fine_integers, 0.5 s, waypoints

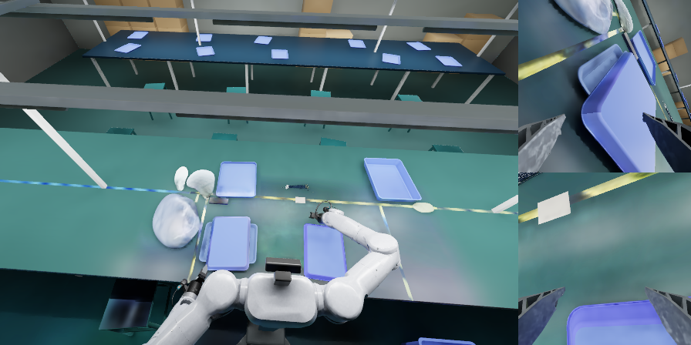R 523 -281 56, 44 13 -89, -19 -96 -23, 82. L 152 373 82, 86 -7 -50, 40 -50 77, 83. Camera -122 73 1276, 64 3 -77, 6 -100 1
52278,-28090,5626,-28653,3517,-6425,8208,15181,37263,8249,20368,11243,11174,8260

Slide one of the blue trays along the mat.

52289,-28076,5653,-28648,3523,-6430,8208,15485,25544,6917,15800,15602,8122,8260
